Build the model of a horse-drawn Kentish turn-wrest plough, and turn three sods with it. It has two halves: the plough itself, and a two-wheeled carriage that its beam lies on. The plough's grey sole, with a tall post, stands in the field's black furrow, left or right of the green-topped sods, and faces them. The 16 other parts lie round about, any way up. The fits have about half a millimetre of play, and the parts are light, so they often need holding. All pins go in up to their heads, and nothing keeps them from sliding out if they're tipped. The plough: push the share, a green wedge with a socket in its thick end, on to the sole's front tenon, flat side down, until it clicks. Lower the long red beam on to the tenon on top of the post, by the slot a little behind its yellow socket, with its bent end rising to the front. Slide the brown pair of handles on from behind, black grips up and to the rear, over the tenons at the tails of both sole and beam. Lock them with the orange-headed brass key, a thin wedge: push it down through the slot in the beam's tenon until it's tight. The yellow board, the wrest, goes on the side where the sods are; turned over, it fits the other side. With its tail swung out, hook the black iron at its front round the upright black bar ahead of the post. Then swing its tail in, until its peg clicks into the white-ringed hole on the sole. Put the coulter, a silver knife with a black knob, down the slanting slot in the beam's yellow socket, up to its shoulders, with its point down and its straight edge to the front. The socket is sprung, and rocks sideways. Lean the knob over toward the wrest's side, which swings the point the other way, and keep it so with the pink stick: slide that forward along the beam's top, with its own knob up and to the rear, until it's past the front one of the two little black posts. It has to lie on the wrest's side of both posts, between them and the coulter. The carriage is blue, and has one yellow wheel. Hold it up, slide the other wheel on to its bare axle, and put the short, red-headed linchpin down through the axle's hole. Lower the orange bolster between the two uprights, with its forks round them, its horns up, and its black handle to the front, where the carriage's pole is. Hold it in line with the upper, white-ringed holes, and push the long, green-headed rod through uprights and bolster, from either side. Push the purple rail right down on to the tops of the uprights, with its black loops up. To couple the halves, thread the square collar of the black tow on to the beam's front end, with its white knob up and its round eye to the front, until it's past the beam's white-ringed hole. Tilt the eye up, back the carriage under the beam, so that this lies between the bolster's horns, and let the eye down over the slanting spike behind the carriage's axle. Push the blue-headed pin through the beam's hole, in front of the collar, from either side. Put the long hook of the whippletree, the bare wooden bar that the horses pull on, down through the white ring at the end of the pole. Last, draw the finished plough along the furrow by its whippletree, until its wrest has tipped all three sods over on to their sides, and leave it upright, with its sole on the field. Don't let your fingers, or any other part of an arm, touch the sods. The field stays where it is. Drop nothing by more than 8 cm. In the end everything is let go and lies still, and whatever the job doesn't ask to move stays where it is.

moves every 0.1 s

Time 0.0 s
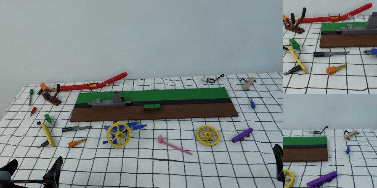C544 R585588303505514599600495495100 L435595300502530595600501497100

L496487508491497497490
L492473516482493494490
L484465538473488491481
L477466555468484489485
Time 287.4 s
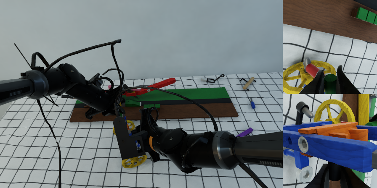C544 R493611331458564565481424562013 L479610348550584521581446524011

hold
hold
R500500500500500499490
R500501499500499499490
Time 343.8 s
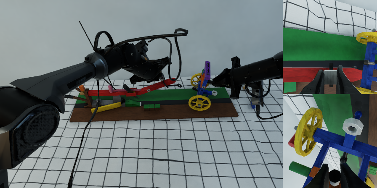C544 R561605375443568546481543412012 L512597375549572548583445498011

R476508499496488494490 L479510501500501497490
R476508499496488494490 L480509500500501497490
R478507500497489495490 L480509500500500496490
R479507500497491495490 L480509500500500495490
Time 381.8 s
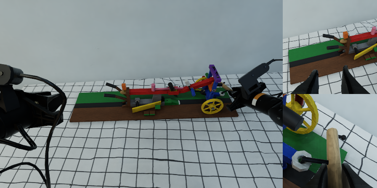C544 R582616378480546586584463540014 L453562320525546585596501471022

R541500502499504499490
R541500503499504499490
R541500502499505499490
R541499502499505499490
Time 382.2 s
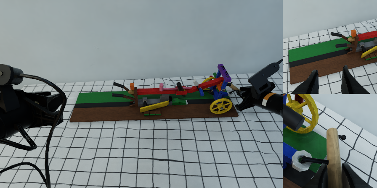C544 R589616378479546586584463541014 L453562320525546585596501471022

R533499502500505499490
R526499502500505499490
R520499502500505499490
R519499502500505499490
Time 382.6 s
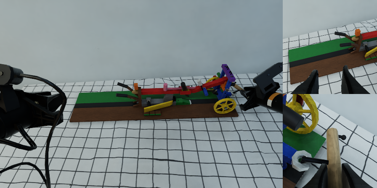C544 R592616378479546586584464540014 L453562320525546585596501471022

R519499502500505499490
R518499502500505499490
R516499502500504499490
R512500502499503499490
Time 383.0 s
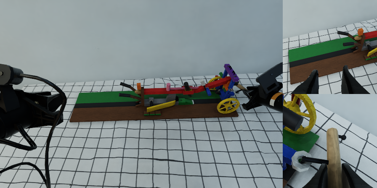C544 R595616378481546587585463538014 L453562320525546585596501471022

R507500501
R503501500
hold
hold
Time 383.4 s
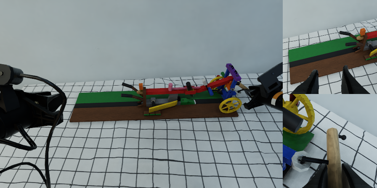C544 R597616378483546587585463537014 L453562320525546585596501471022

hold
R497501500
R495501500
R495501500
R495500500
R495500500
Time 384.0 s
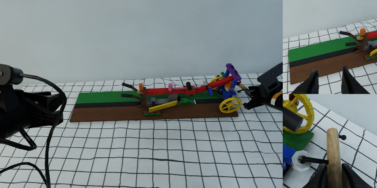C544 R597616378483547587585463537014 L453562320525546585596501471022

R495500500
R495500500
R495500500
R496499500
R496500500
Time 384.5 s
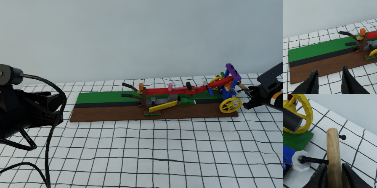C544 R597616378484547587586463536014 L453562320525546585596501471022

R496500500501499499514
R496499500501499499514
R497500499500499500510
R496499499
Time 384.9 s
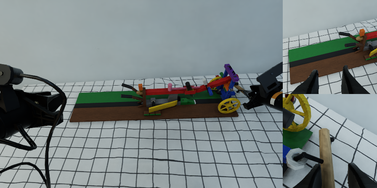C544 R597617378485547587585462536027 L453562320525546585596501471022

R496499499
R496498500
R496498500
R497498500
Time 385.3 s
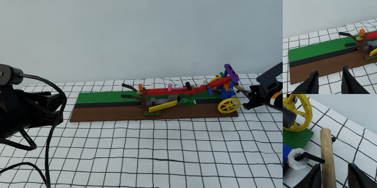C544 R597617378484548586585462536027 L453562320525546585596501471022

R497498500
R498499500
hold
hold
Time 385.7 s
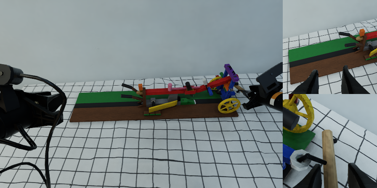C544 R596617378483547587585463537027 L453562320525546585596501471022

R502494490
R504489480
R504469477502504498500
R503452480504508496500
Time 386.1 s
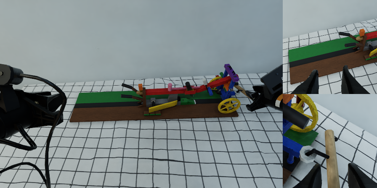C544 R596610373484546587585461536027 L453562320525546585596501471022

R498437482505513496500
R493432482505516497500
R487434475504516501500
R485438467503515505500
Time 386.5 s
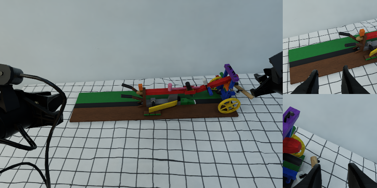C544 R592585366499538592588457519027 L453562320525546585596501471022

R482446458502512509500
R479453451500510512500
R475463444498506515500
R472470440496504517500
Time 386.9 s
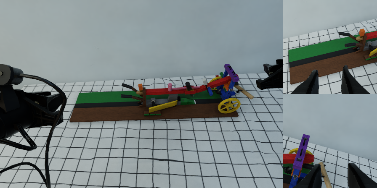C544 R584567350503535594594468509027 L453562320525546585596501471022

R470480438494499518500
R469487438493496518500
R471495444493493516500
R474499450493492514500
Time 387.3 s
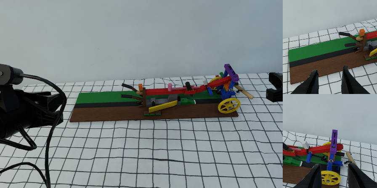C544 R574560330492538592598487514027 L453562320525546585596501471022

R480502462494493510500
R484503470494494507500
R490504483496496503500
R495504492497498502500
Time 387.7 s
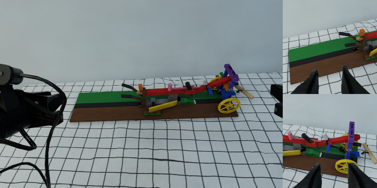C544 R569559321483539590598495520027 L453562320525546585596501471022

R498504497
R499503499
R500504499
R500503500
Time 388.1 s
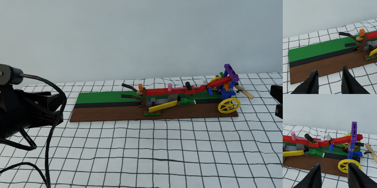C544 R569559320482539590598497521027 L453562320525546585596501471022

R501503500
hold
hold
hold
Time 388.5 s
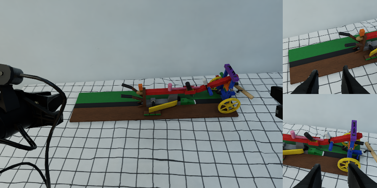C544 R569560320482540590598496521027 L453562320525546585596501471022

hold
hold
hold
hold
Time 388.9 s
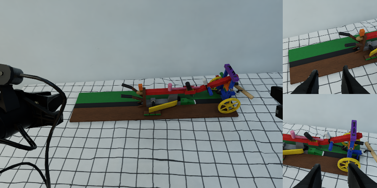C544 R569560320482540590598496521027 L453562320525546585596501471022

hold
hold
hold
hold
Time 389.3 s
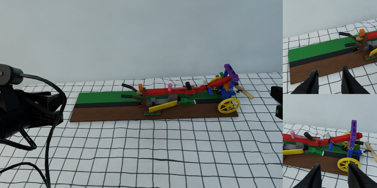C544 R569560320482540590598496521027 L453562320525546585596501471022

hold
hold
hold
hold
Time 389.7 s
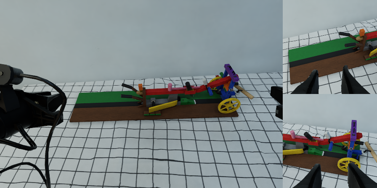C544 R569560320482540590598496521027 L453562320525546585596501471022

done
